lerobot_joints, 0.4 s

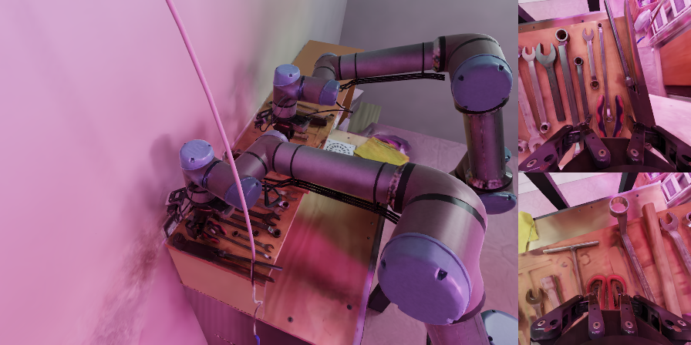R joints 96 -61 79 -108 -90 24, 663 -102 298, 1 0 -100, 30 95 1, 36. L joints 78 -56 71 -107 -90 -2, 740 292 300, 4 0 -100, 16 99 0, 71. Camera 405 698 1092, 27 -62 -74, -92 -40 0
{"right_j1.pos": 96.3, "right_j2.pos": -60.7, "right_j3.pos": 78.8, "right_j4.pos": -107.9, "right_j5.pos": -89.5, "right_j6.pos": 24.3, "right_grip.pos": 41, "left_j1.pos": 78.2, "left_j2.pos": -55.6, "left_j3.pos": 70.6, "left_j4.pos": -106.7, "left_j5.pos": -89.8, "left_j6.pos": -1.7, "left_grip.pos": 81}

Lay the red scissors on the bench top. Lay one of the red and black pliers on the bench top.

{"right_j1.pos": 96.3, "right_j2.pos": -60.5, "right_j3.pos": 78.6, "right_j4.pos": -107.4, "right_j5.pos": -89.6, "right_j6.pos": 24.3, "right_grip.pos": 0, "left_j1.pos": 78.3, "left_j2.pos": -55.6, "left_j3.pos": 70.7, "left_j4.pos": -106.7, "left_j5.pos": -89.8, "left_j6.pos": -1.7, "left_grip.pos": 25}
